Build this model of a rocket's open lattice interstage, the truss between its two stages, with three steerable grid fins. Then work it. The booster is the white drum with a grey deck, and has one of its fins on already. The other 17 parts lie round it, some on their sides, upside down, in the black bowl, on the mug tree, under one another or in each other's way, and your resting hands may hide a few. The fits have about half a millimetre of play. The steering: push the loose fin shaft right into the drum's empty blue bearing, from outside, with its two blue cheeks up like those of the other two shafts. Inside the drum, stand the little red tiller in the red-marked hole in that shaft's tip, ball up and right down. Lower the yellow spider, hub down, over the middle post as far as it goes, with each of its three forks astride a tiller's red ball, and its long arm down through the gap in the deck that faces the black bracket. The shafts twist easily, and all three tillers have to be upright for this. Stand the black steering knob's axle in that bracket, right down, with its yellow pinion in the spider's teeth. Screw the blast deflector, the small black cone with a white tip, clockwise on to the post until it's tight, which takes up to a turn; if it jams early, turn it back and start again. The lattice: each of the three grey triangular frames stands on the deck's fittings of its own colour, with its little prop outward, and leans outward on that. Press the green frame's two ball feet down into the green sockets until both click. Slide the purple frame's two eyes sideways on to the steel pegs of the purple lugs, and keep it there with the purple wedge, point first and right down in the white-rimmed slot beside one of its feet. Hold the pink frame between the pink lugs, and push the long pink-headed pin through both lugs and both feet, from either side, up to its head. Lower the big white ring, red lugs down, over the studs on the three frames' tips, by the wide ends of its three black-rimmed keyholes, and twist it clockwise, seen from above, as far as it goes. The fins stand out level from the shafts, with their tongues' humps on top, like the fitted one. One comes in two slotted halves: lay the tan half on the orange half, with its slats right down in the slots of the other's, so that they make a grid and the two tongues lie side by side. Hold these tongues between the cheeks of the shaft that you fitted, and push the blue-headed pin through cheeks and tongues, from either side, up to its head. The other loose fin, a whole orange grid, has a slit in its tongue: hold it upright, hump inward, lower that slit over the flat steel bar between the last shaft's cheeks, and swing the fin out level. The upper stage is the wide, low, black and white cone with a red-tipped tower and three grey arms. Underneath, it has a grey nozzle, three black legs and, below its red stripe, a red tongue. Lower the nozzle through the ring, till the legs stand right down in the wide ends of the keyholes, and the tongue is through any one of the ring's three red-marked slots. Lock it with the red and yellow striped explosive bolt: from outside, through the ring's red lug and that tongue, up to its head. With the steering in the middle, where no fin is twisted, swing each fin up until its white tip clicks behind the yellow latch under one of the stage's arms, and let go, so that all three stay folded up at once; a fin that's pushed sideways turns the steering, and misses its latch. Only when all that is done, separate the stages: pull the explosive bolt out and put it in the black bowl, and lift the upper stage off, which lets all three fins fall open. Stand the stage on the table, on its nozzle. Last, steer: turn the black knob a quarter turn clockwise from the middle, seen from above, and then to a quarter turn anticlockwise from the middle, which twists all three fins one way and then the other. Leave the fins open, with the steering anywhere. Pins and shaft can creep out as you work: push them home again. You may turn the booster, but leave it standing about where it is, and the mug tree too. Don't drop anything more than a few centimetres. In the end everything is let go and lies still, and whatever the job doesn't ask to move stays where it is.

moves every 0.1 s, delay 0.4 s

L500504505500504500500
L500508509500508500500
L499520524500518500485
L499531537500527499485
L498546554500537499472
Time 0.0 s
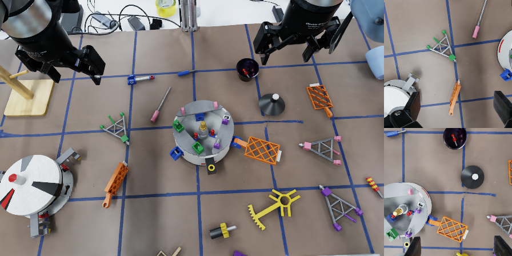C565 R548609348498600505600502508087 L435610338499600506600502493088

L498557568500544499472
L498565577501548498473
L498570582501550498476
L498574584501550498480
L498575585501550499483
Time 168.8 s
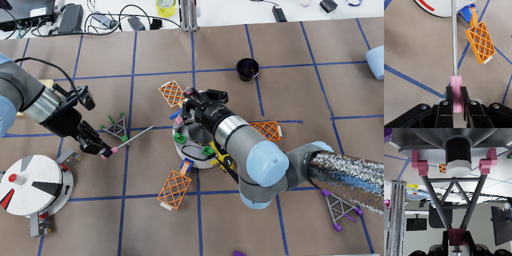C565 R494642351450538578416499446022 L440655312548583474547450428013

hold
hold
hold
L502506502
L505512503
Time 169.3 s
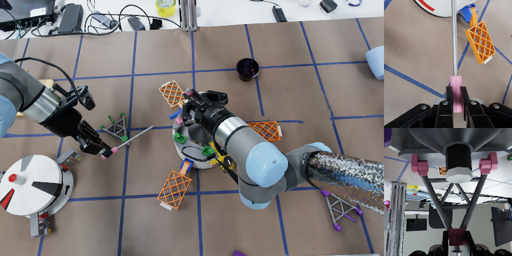C565 R494643351450538578416499446022 L440655312548583474547450428013

L511524507
L516534510
L521536513
L525535515
L527526517
L528518517
L527511516
L524506516
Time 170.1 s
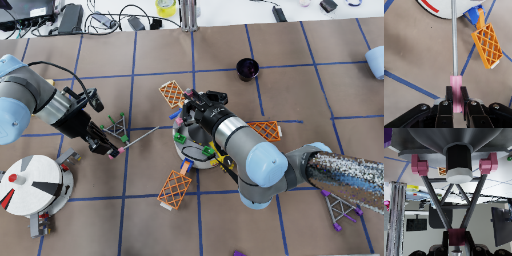C565 R494643351450538578416499446022 L443661314548583474547450427013

L518503512
L512502508
L507501505
L503501503
L502500502
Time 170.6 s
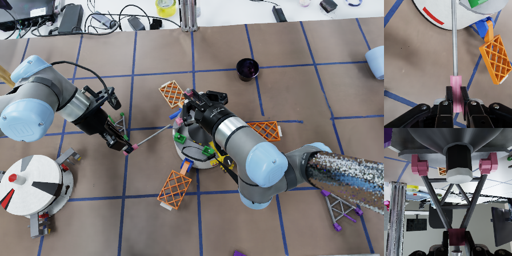C565 R494643351450538578416499446022 L451667319548583473547450428013

hold
hold
hold
hold
hold
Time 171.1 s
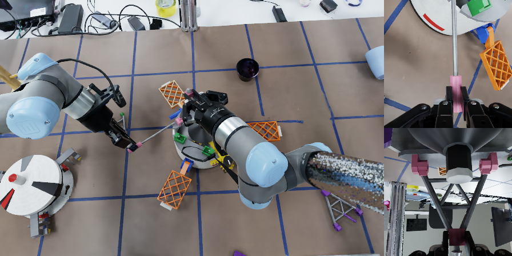C565 R494643351450538578416499446022 L453667321548583473547450428013

hold
L501500501499501501490
L502499502499502501490
L504499502
L504500502
L504500502
L505500502
L505500502
L505500502
L505500503
L505500503
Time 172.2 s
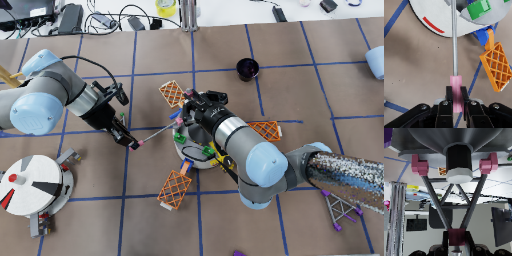C565 R494643351450538578416499446022 L454667322547584472546450427013

L505500503
L504500503
L504500503
L503500502
L502500502
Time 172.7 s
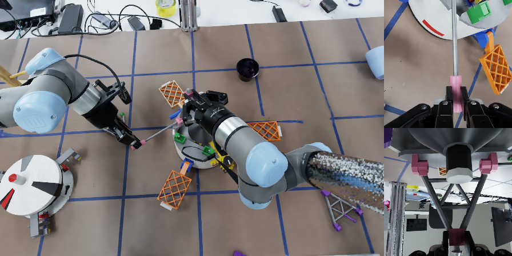C565 R494643351450538578416499446022 L456667322547584472546449427013

hold
hold
hold
hold
L506500503
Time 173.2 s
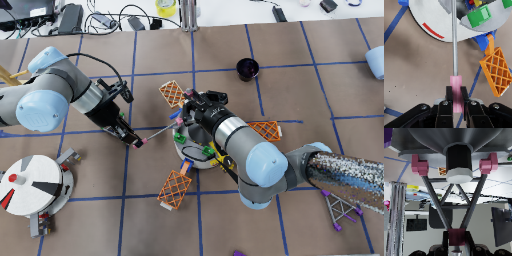C565 R494643351450538578416499446022 L457667323547584472546449427013

L511500506
L519500511
L524500514
L528500517
L530500518
L531500518
L531500519
L529500517
L526500515
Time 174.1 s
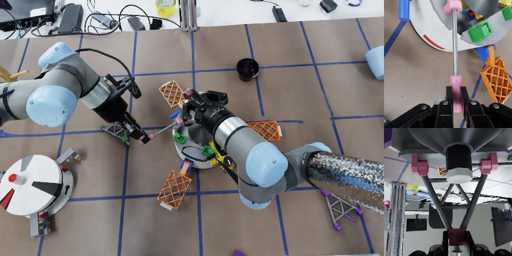C565 R494643351450538578416499446022 L462667326547584472546449427013

L521500512
L518500510
L515500509
L514500508
L513500507
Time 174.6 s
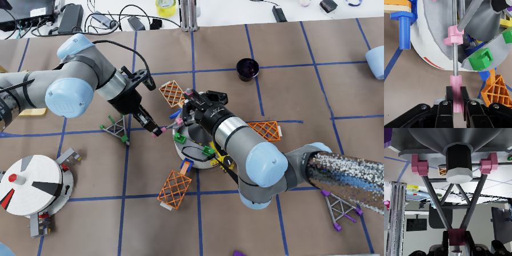C565 R494643351450538578416499446022 L471667332547584472546449427013

L513500507
L511500506
L510500506
L508500505
L507500504
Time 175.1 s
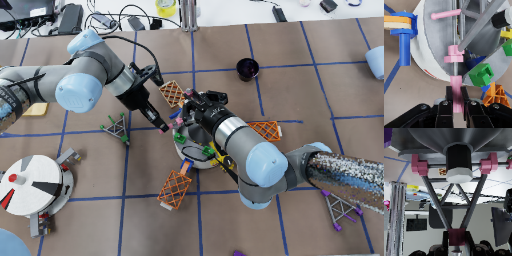C565 R494643351450538578416499446022 L476667335547584472546449427013

L504500502
L503500501
hold
hold
hold
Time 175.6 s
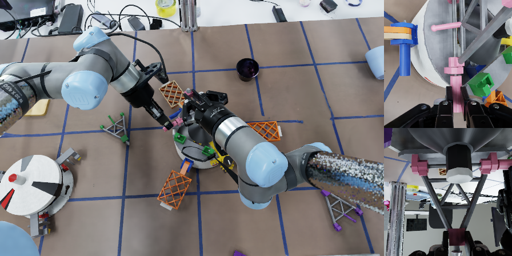C565 R494643351450538578416499446022 L478667337547584472546449427013

hold
R500500500500500500514 L500500500500500500514
R500500500500500500512 L500500500500500500508
R500500500500500500512 L500500500500500500508
R500500500500500500512 L500500500500500500508
R500500500500500500507
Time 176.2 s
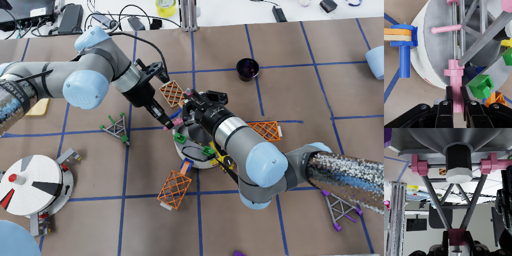C565 R494643351450538578416499446022 L479667337547584472546449427013

hold
hold
hold
hold
hold
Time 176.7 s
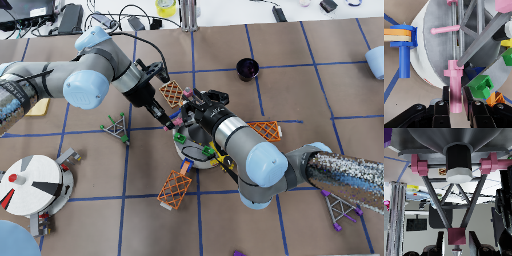C565 R494643351450538578416499446034 L479667337547584472546449427021

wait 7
R504497494
R507494488
R514490478
R519486470
R525484463499500499500 L497494502
R529483459497500498500 L494488504
R537487457491500495500 L488478507
R544492456485500491500 L483469511
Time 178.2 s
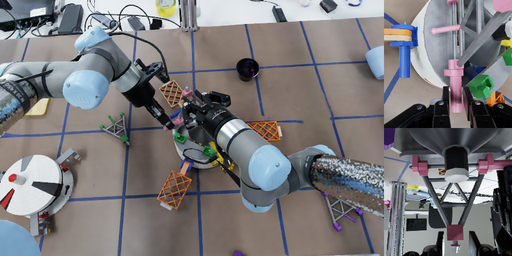C565 R495642348450538578416499446034 L479667337547584472546449427021

R549499459479500487500 L479462513501499500500
R553505462474500485500 L476458514502497501500
R555511465471500483500 L474459513504491502500
R557514468469500482500 L472462511507485504500
R561517469466500480500 L469471506512472508506
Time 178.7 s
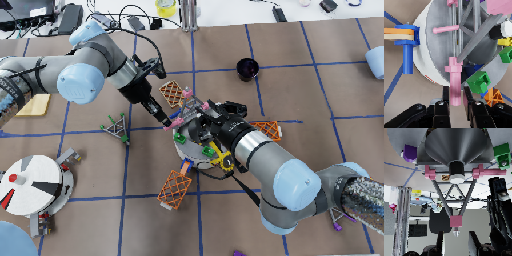C565 R504638338451542576416499446034 L477664338547584472546449427021

R564519470464500479500 L466480501516462510506
R572523469460500477500 L466492496519452513509
R578526468457500475500 L465501491522446514509
R587531466452500472500 L466509487524442515508
R594535464448500469500 L467515484525440515507
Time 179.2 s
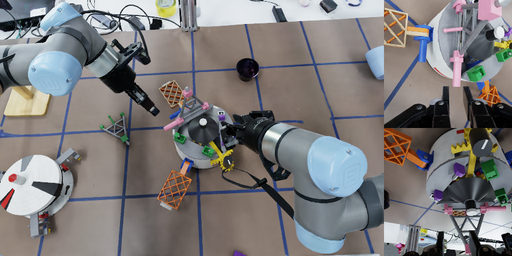C565 R522641327463573557416499446034 L469652342547587482557455431021

R599539463445500467500 L468520481525439515507
R602541463443500466500 L469524480526439515506
R602544463443500467500 L468528480526439515500
R601546463444500468500 L467532480527439515500
R594548464449500471500 L467537482526441514500
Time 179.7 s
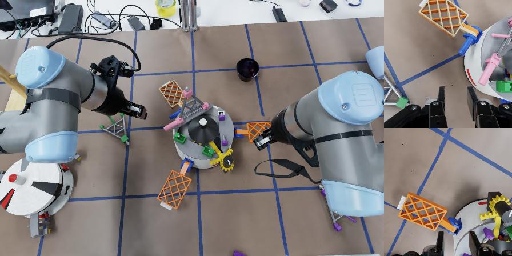C565 R543649320485596523415499447034 L459653340532593520589477461030

R587550465454500473500 L467543484525444514500
R571549468465500479500 L469546491521454511500
R558548471474500485500 L472548496517464509500
R542546475484500491500 L476547503512476506500
R531544477490500495500 L480546508507485504500
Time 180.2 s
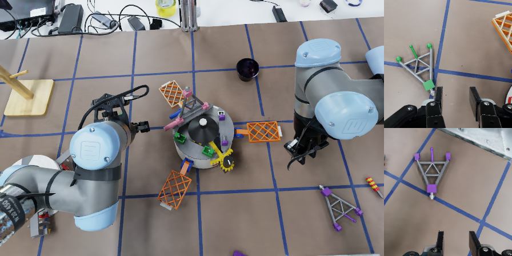C565 R576665308523589461414499449034 L448663334487584553597499526036

R522542479495500497500 L483545512504492502500
R517541480 L485544514502496501500
R513537482 L487539515
R510533484 L489534514
R507524488 L493524511
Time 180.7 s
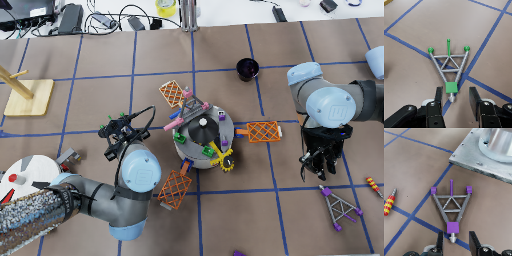C565 R592677301535572441414500449034 L441676333461573556582500558036

R505515492 L496516507
R503509495 L498509504
R502505498 L499504502
R501503499 L500502502
hold
